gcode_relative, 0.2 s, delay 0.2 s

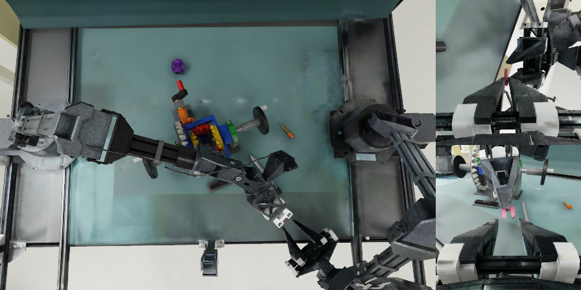R -272 -220 73, 79 62 -2, 62 -79 1, 31. L -239 -187 87, -55 -61 -57, -47 -34 82, 4. Camera -161 -10 797, 16 -2 -99, -2 -100 2

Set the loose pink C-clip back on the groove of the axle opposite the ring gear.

T1 G91 G1 X-0.2 Y-4.7 Z26.9 A-2.0 B-0.4 C-0.1 S29.8
T2 G91 G1 X10.3 Y12.7 Z35.3 A-0.5 B-2.1 C-3.2 S0.0
